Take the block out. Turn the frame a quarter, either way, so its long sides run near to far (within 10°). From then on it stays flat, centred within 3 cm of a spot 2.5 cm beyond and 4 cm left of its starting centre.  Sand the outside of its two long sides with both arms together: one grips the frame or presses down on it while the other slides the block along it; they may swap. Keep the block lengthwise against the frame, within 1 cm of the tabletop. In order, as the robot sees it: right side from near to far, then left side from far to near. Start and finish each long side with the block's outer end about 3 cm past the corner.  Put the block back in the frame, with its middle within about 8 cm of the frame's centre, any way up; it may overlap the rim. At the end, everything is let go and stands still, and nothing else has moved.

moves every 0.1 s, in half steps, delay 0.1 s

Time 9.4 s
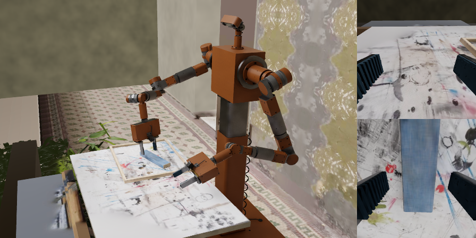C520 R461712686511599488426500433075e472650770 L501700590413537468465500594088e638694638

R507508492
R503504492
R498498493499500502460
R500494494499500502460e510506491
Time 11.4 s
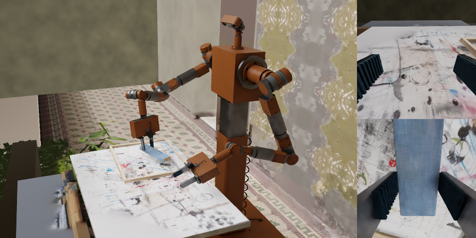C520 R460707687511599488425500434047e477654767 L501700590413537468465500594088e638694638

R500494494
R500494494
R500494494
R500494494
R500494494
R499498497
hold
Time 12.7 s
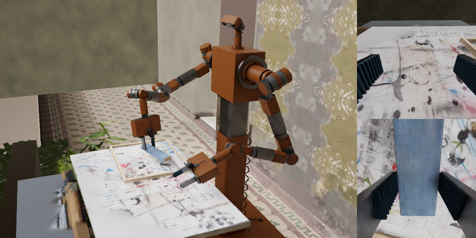C520 R462706688511599488421501438047e479656767 L501700590413537468465500594088e638694638

R514504531501530496490e514534526
R518504539501534496490e519538530
R517504547501540498490e521542536
R515504552503546499490e524544539
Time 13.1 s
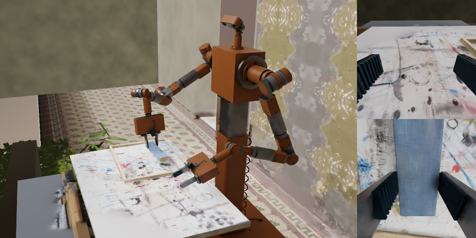C520 R466706695509599486409503459047e482664773 L501700590413537468465500594088e638694638

R514504561503550497490e528546540
R512504564501552498490e531546543
R512504571502556501490e534544547
R513502575502560501490e536542547
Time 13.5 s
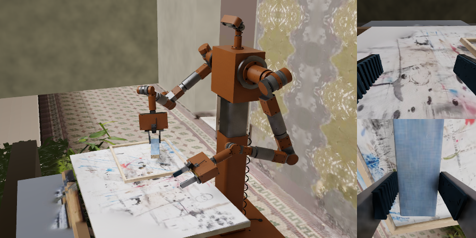C520 R469707709504599486400504498047e489673782 L501700590413537468465500594088e638694638

R511502579502562501490e538540548
R511502585502562501490e540538549
R513502586502562501490e541536549
R515502587501560503490e541532549
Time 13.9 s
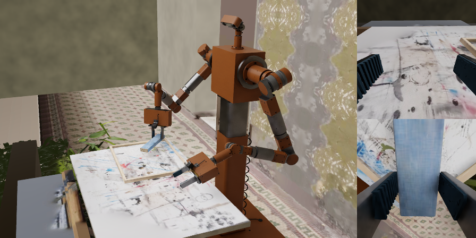C520 R471707726497599487410503544047e497682792 L501700590413537468465500594088e638694638

R514500582499558504490e540528549
R516498578499554504490e537524544
R515496574500550504490e533520538
R514498565501546503490e531516533
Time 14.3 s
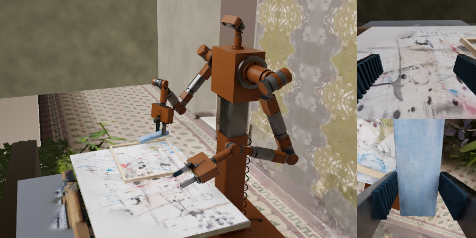C520 R474706744489599490438501578047e505687802 L501700590413537468465500594088e638694638

R514498554499538502490e526512529
R513498545499530504490e523510525
R510498531500522504490e517506517
R506500519499512502490e509504510
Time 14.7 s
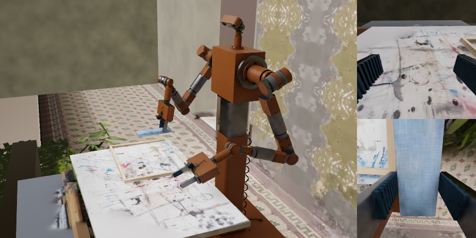C520 R477706755484599494461500592047e510690808 L501700590413537468465500594088e638694638

R502500505e503500503
hold
hold
hold
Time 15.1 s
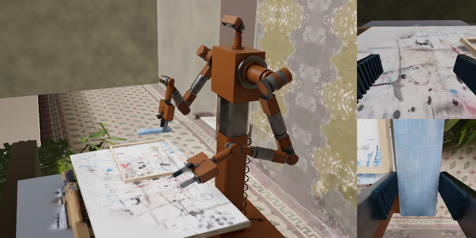C520 R478706757484598494464499593047e511691809 L501700590413537468465500594088e637694638

hold
L493504508503502499500e492502497
L470514536507508494500e472508494
L442524577510518489500e447514489
L420526618514530486500e423516484
L407522658515542482500e401514480
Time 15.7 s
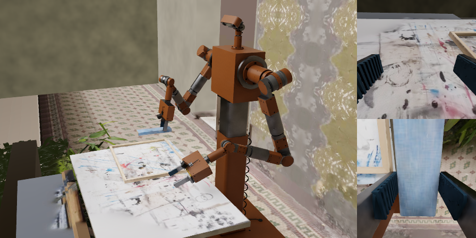C520 R478706757484598494464499593047e511691809 L493705602413544479475495597088e629696636

L415516690511554476500e385510477
L429502715503566475500e373502474
L456490729496574477500e365492473
L493488719488580476500e366482476
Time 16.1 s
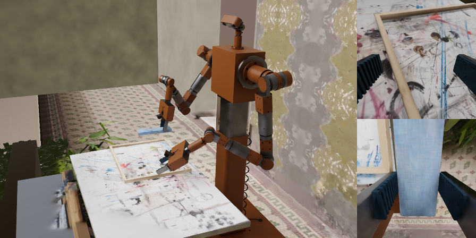C520 R478706757484598494464499593047e511691809 L477709645423561520517490598088e605697631

L525484697479586477500e364472475
L550486657473584481500e374464477
L566490614470578484500e387458482
L570494577467570486500e401456485
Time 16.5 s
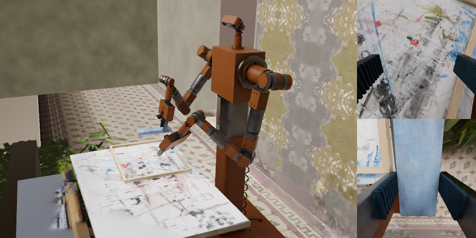C520 R478706757484598494464499593047e511691809 L485708685459578547572495570088e578692627

L561496542469558491500e419460487
L546498519477542494500e441468491
L528498506485524494500e465480496
L508498501494510498500e485492499
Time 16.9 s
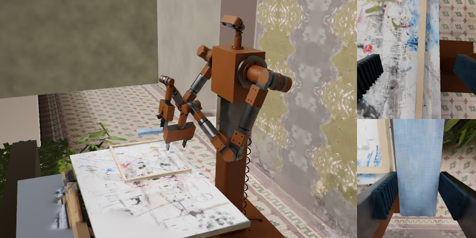C520 R478706757484598494464499593047e511691809 L497707694484589542592499538088e563685624

hold
hold
hold
hold
L501512498487500495460
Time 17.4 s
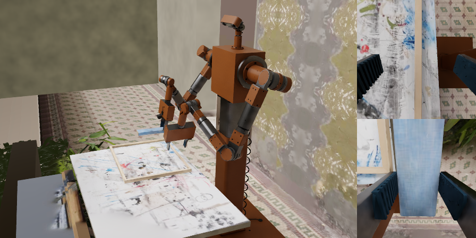C520 R478706757484598494464499593047e511691809 L498707694485590541594499535088e561683625

L501524496472500490460
L500514500481500495460e484496548
L500514500481500495470e492500557
L506524502473500488482
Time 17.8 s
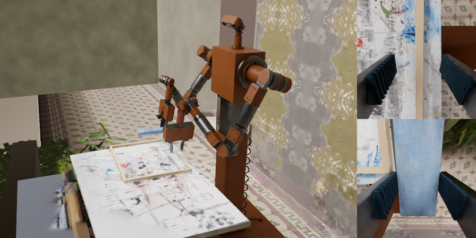C520 R478706757484598494464499593047e511691809 L498711693490596526594500535047e556682631

L501516503481502493494
L499516504e512510530
L500524500e527520531
L503520503
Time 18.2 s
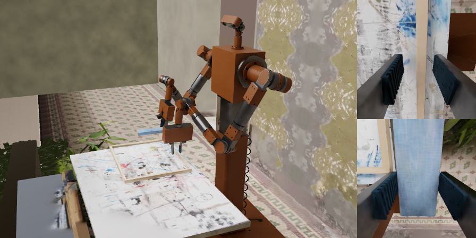C520 R478706757484598494464499593047e511691809 L498716693494599515594501534036e555681638

L502512501
L500504500500500500464
L500502500500500500464e509506516
L500500500500500500474e509504516
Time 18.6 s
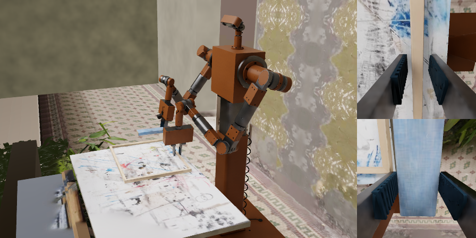C520 R478706757484598494464499593047e511691809 L499718693494599516594500534019e557683640

L503500503501500498487
L502500501500500500488
L500500500500500500488
L500500500500500500488
L502496490500506500490
L505494476500514500490
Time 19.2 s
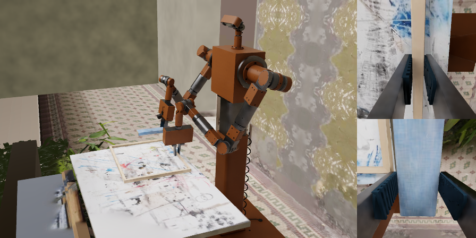C520 R478706757484598494464499593047e511691809 L499718693494599516594500534012e558683641

L503492474500516500490
L502494484500508500490e508504507
L500500483500508500490e512506509
L503500480502514501490
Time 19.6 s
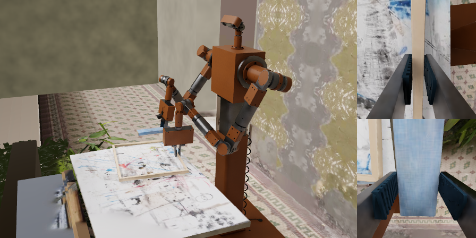C520 R478706757484598494464499593047e511691809 L500717688497599516597499525012e558683639

L502500471500518500490
L502500471498516499490
L501500475500514500490e502502488
L499500474500514500490e503502491
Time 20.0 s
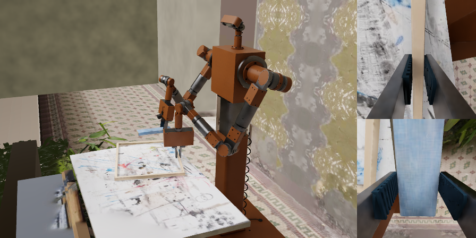C520 R478706757484598494464499593047e511691809 L501717684499599517599499513012e559683635

L499500474500514500490
L498500471500516500490
L498500470500516500490
L497500473499514502490
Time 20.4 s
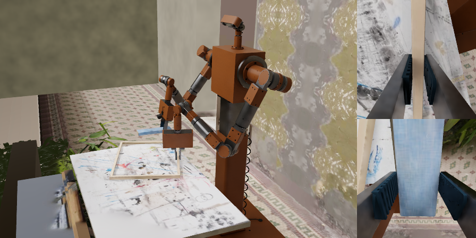C520 R478706757484598494464499593047e511691809 L501717678501599517600499501012e558683631

L497500473499514502490
L496500471500516500490
L494500470500516500490
L494500470500516500490
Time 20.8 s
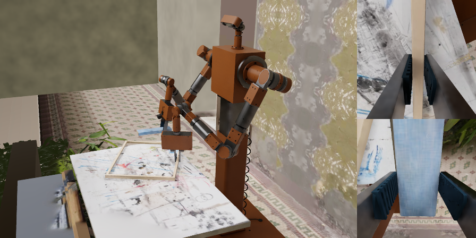C520 R478706757484598494464499593047e511691809 L500717672503598517599499489012e557681625

L495500475500514500490
L493498474500514500490
L491498473500516500490
L490500471499516502490
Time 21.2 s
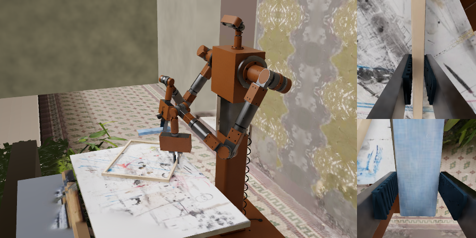C520 R478706757484598494464499593047e511691809 L499717666505598517598499478012e556679620

L491500471499516502490
L493500474498514499490
L490498475498514499490
L488498474500516500490
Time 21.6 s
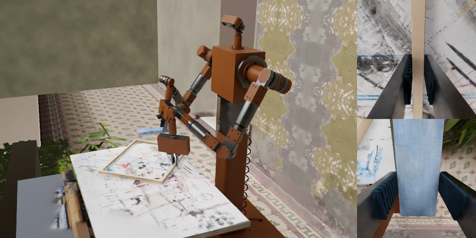C520 R478706757484598494464499593047e511691809 L498717661507598516594499466012e554677615

L486500474500516500490
L486500474500514500490
L490500475500514500490
R502500494 L488500476500514500490
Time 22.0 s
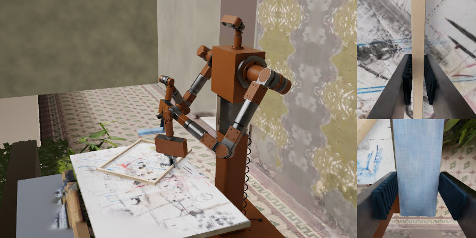C520 R478706757484598494464499593047e511691809 L495717656509598515590499456012e552674611

R504502489 L486500475500516500490
R506502485 L486498475500516500490
R506502485 L484498475499516502490
R505502487 L485498477499514502490
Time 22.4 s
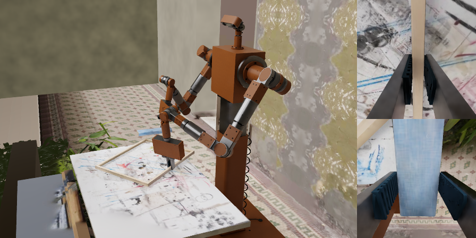C520 R478706756483598495465499594047e511691808 L492717650511598515584499445012e550670607

R505502487 L485500477500514500490
R506502485 L483500477500516500490
R506502485 L481498476500516500490
R506502485 L480498478500516500490
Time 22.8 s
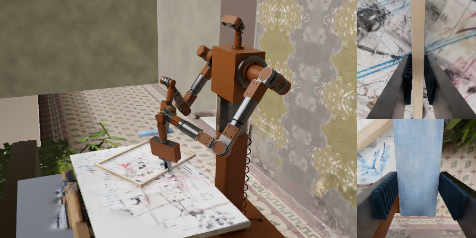C520 R480707753484599495465499594047e512691806 L489717646512598514577499436012e548667604

R505502487 L484498481500514500490
R506502485 L484500481500514500490
R506502485 L482500480500516500490
R506502485 L480498480498516499490
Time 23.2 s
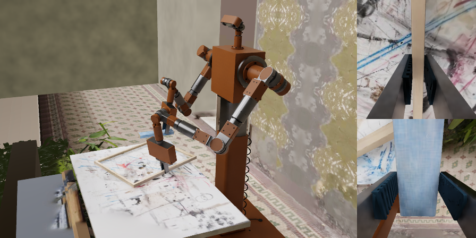C520 R481708750484599495465499594047e513691803 L485717641514598513569500427012e545663603

R506502485 L478498479497516501490
R507500488 L481498482499514502490
R505500487 L482498485500514500490
R506502485 L478498483500516500490
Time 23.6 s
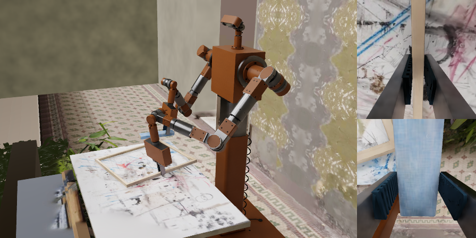C520 R482708747484599495465499594047e513691801 L481717637515598510560499420012e541659602

R506502485 L477500483500516500490
R505502487 L478500483500516500490
R505502487 L481498487500514500490
R504502489 L483498489500512500490
